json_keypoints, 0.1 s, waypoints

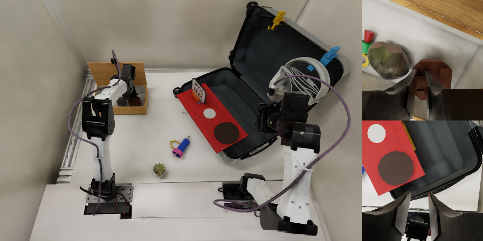R 193 -316 307, 71 2 -71, 3 -100 0, 29. L 508 265 61, 48 23 -85, 38 -92 -3, 13. Camera -180 5 950, 52 -2 -86, -2 -100 2
{"right": {"points": [108.0, -318.3, 392.2, 192.0, -290.9, 307.3, 193.6, -340.2, 307.2]}, "left": {"points": [449.7, 238.0, 162.7, 513.8, 250.2, 60.6, 501.3, 280.2, 61.5]}}

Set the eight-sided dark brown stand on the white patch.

{"right": {"points": [108.6, -319.4, 392.7, 192.4, -290.8, 307.9, 194.3, -341.0, 307.8]}, "left": {"points": [448.4, 237.3, 207.3, 514.6, 254.8, 108.3, 506.8, 273.2, 108.4]}}
